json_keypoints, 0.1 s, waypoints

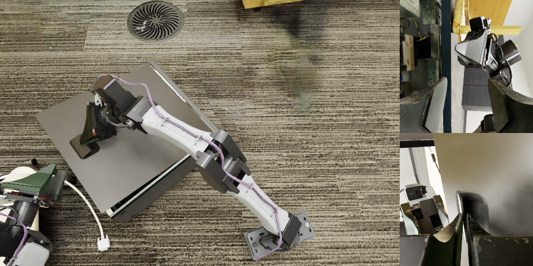R 431 233 269, 16 88 -46, 9 -47 -88, 7. L 348 312 296, 89 -45 -6, 4 -5 100, 56. Camera 60 1 966, 37 -13 -92, -32 -95 0
{"right": {"points": [412.1, 128.0, 324.1, 429.5, 239.4, 280.8, 431.9, 226.8, 257.6]}, "left": {"points": [241.3, 366.5, 303.0, 349.4, 309.9, 333.7, 346.4, 314.0, 257.7]}}

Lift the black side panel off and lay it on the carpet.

{"right": {"points": [413.9, 131.0, 332.4, 436.9, 241.4, 289.9, 439.9, 232.2, 272.4]}, "left": {"points": [241.0, 365.8, 303.7, 349.4, 309.6, 334.3, 346.3, 314.0, 258.1]}}
